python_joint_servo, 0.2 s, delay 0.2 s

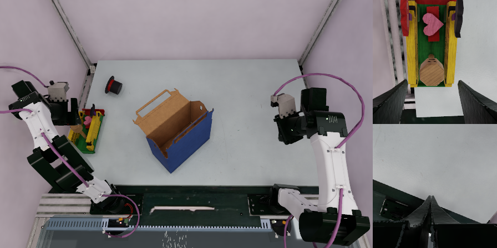R joints -6 60 67 -73 -15 -28, 197 -300 203, 43 20 -88, 42 -91 0, 0. L joints 39 89 79 -56 22 36, 292 491 170, 53 -4 -85, -4 -100 3, 68. Camera -163 11 941, 49 3 -87, 0 -100 -3
right.servo_j([-0.104, 1.045, 1.177, -1.271, -0.254, -0.480])
right.gripper.move(0.000)
left.servo_j([0.689, 1.554, 1.386, -0.973, 0.389, 0.634])
left.gripper.move(0.068)

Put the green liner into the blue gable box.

left.servo_j([0.679, 1.544, 1.276, -0.852, 0.369, 0.634])
left.gripper.move(0.069)
